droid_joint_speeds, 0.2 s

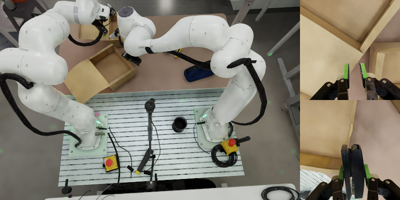R joints 40 12 17 -106 -4 119 11, 344 98 127, 0 1 -100, 77 -64 -1, 38. L joints -24 -5 10 -126 -1 127 41, 520 274 140, 8 -5 -100, -79 -61 -3, 21. Camera -295 28 1081, 35 -2 -94, -6 -100 0

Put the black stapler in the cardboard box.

[0.18, 0.36, 0.00, 0.50, -0.09, -0.17, 0.56, 1.00, 0.00, 0.20, 0.01, 0.29, 0.06, -0.33, 0.15, 0.75]
